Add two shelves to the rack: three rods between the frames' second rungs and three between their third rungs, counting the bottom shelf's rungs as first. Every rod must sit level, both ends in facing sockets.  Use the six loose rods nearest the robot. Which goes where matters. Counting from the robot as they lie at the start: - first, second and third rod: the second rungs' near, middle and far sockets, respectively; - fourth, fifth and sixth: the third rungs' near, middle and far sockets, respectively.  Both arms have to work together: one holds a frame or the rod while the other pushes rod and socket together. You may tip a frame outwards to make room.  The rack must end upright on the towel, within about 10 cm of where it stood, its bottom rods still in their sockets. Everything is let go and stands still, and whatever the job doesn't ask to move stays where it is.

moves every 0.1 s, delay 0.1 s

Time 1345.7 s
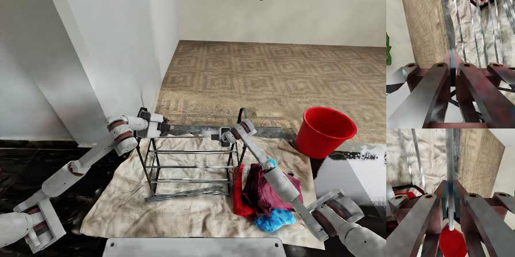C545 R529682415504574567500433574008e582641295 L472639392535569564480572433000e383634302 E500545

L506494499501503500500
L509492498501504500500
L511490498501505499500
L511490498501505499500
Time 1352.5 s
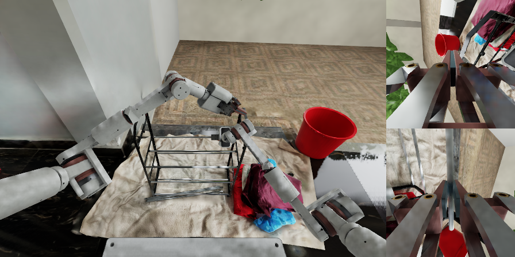C545 R529682415504574567500433574008e582641295 L544618389578558523445582484000e414607325 E500545

L503501500
L504501500500501500500
L503500500
hold
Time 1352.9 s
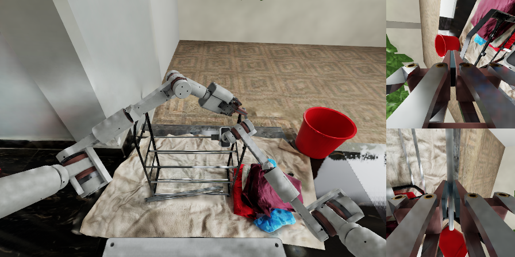C545 R529682415504574567500433574008e582641295 L545619389578558523444581484000e414606326 E500545

hold
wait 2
L503504503
L505508506
L506509507
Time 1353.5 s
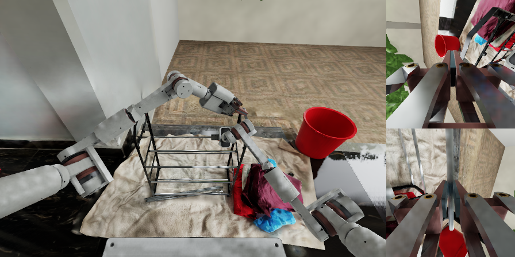C545 R529682415504574567500433574008e582641295 L546620390578558523444581484000e415605326 E500545

L506509506
L506507505
L504506504
L503506503
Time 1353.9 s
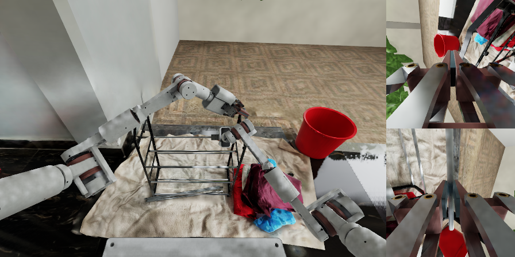C545 R529682415504574567500433574008e582641295 L548623393578558523444581484000e418605325 E500545

L503506503
L503506503
L502505502e498497502
L502505502e497497502
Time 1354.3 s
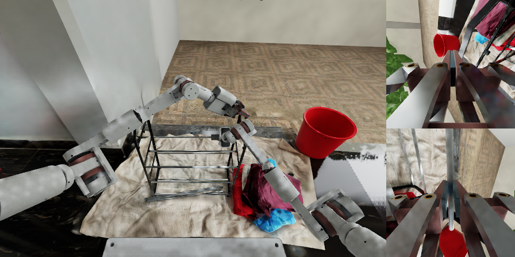C545 R529682415504574567500433574008e582641295 L550625393579558522444582485000e419605325 E500545

L501505502
L501503502
L500503500
L499504499
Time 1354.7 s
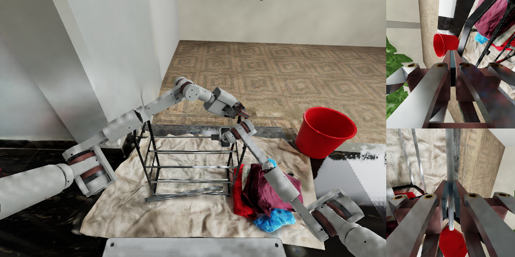C545 R529682415504574567500433574008e582641295 L550627395578558523444581484000e419604326 E500545

L499504500
L499504500
L499504499
L499504499
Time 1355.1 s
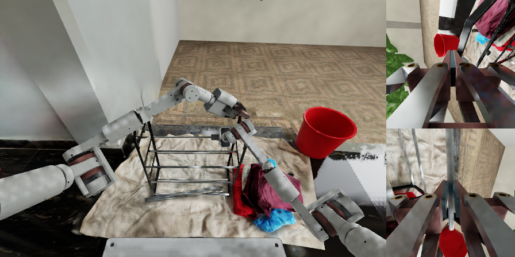C545 R529682415504574567500433574008e582641295 L550627394579557523445582485000e419605325 E500545

L499504499
L498505499
L498505499
L498505499
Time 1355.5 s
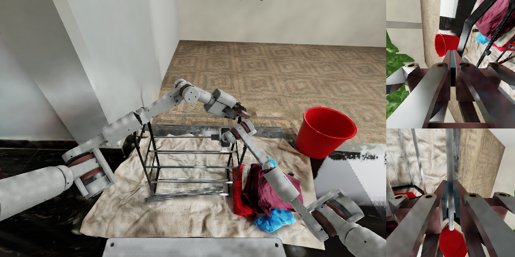C545 R529682415504574567500433574008e582641295 L550627394579556523446583485000e418606325 E500545

L497506499
L498506499
L499505499
L498504499
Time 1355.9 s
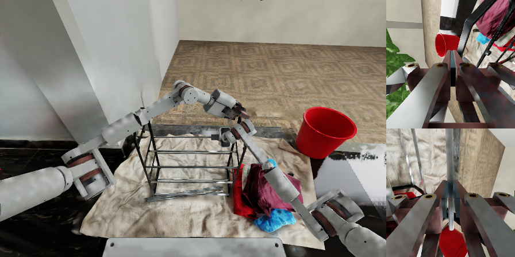C545 R529682415504574567500433574008e582641295 L550627394580556523446583485000e418606325 E500545

L498504499
L499504500
L499504500
L499504499
L499504499
L499504500
L499504500
L499504499
L498504499
L498504500
L499504499
L499504499
R500502502 L499504499
R500504504500499501500 L499504500
R500504504 L499504500
R501504503500499501500 L500504499
R501504503 L500504499
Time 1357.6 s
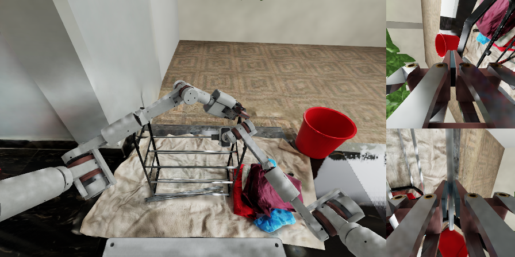C545 R529683416502574567499433574008e583641296 L550627394580556523446583485000e418606325 E500545

R501504503500499501500 L499504500
R501503503 L499504500
R501503503500499501500 L499504499
R501503503 L499504499
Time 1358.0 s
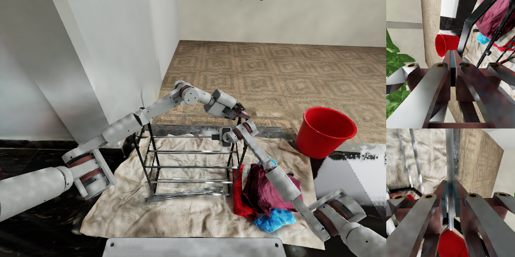C545 R529685417500574567499433574008e584641296 L550627394580556523446583485000e418606325 E500545

R501503502500499501500 L499504500
R500503502 L499504500
R501503502 L499504499
R501502502500499501500 L499504499
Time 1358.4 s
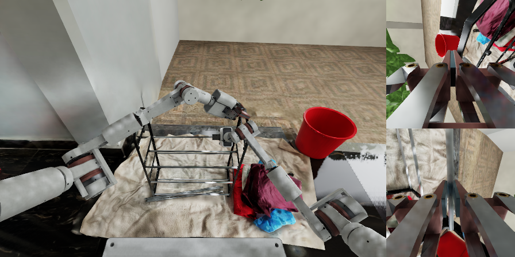C545 R530686418498574567499433574008e584641296 L550627394580556523446583485000e418606325 E500545

R500502503 L499504500
R501503503 L499504500
R500503502499499501500 L499504500
R500503502 L499504499
